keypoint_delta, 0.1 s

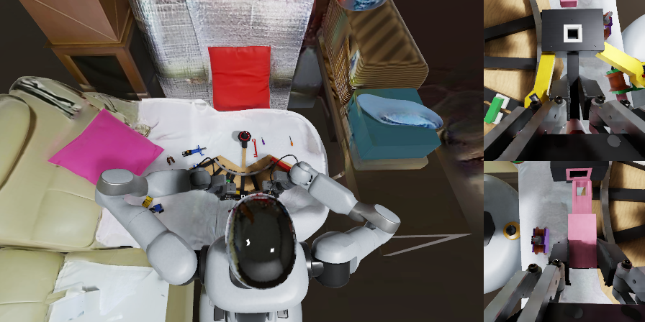R 106 1246 459, -50 87 -3, -2 3 100, 28. L -46 1252 453, 50 87 1, 2 0 -100, 12. Camera 1396, 0 88 47, 100 1 0

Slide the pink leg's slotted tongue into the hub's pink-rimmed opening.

R498502499500500528502499472 L500500500500500512500500488
